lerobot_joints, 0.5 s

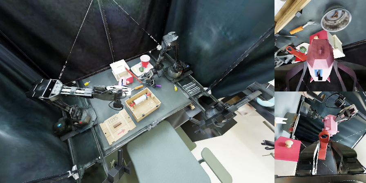R joints -20 22 62 -27 -94 -115, 39 -66 142, -14 98 15, -44 -20 87, 22. L joints -29 -6 19 47 78 86, -17 104 228, 61 -37 -70, 56 83 5, 49. Camera -434 216 837, 45 -26 -85, -50 -87 0
{"right_j1.pos": -20.1, "right_j2.pos": 21.7, "right_j3.pos": 61.9, "right_j4.pos": -27.3, "right_j5.pos": -94.0, "right_j6.pos": -114.9, "right_grip.pos": 35, "left_j1.pos": -28.6, "left_j2.pos": -5.8, "left_j3.pos": 18.9, "left_j4.pos": 46.6, "left_j5.pos": 78.3, "left_j6.pos": 85.5, "left_grip.pos": 79}

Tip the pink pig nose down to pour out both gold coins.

{"right_j1.pos": -20.1, "right_j2.pos": 21.7, "right_j3.pos": 61.9, "right_j4.pos": -27.3, "right_j5.pos": -94.0, "right_j6.pos": -114.9, "right_grip.pos": 0, "left_j1.pos": -26.5, "left_j2.pos": -2.6, "left_j3.pos": 15.6, "left_j4.pos": 51.6, "left_j5.pos": 83.4, "left_j6.pos": 78.3, "left_grip.pos": 12}
